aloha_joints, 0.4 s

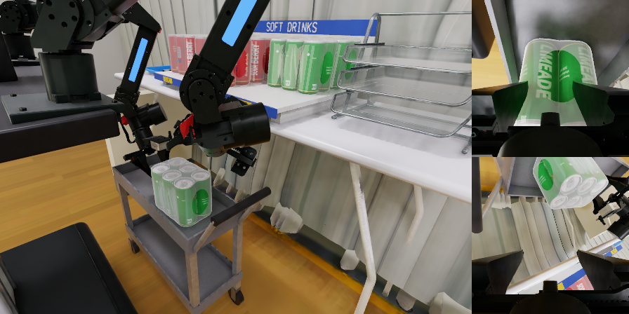R joints -35 143 26 40 -59 -48, 241 -258 -40, 56 62 -55, -48 78 40, 86. L joints -30 171 60 46 25 48, 224 14 -209, 5 -56 -83, 99 13 -3, 55. Camera -86 -667 205, 61 65 -45, 73 -68 2
[-0.530, 2.992, 1.048, 0.807, 0.442, 0.838, 0.64, -0.613, 2.489, 0.452, 0.707, -1.027, -0.837, 1.00]

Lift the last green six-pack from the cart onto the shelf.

[-0.556, 2.989, 1.060, 0.843, 0.436, 0.806, 0.63, -0.491, 2.696, 0.543, 0.770, -1.064, -0.826, 1.00]
